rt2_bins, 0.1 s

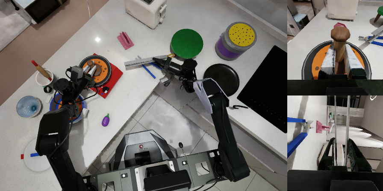R 573 -100 111, 58 81 -3, -1 4 100, 26. L 571 213 162, 79 -57 -20, -59 -81 -1, 20. Camera 206 25 933, 23 -4 -97, -17 -98 0

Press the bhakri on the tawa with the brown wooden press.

0 128 128 128 128 128 128 193 127 138 135 130 130 129 255
